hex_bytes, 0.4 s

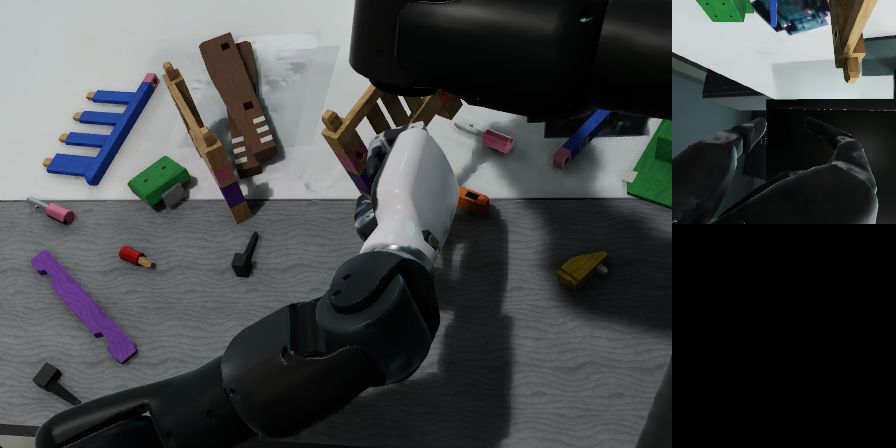R 3 464 592, 60 56 57, -74 12 67, 31, tips 3 87 173, 5 141 185, -7 91 119, -28 92 121, -46 95 119. L -86 632 537, -55 59 59, 73 0 68, 20, tips 14 105 163, 16 151 170, 22 103 108, 41 105 108, 58 110 105. Camera 720, -15 77 62, 98 19 0

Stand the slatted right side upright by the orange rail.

9A29817958007F47F7A1D8008008008008008008008008008008008008008008008017FC809800800800FFF800800800800800800800800800800800800800800800
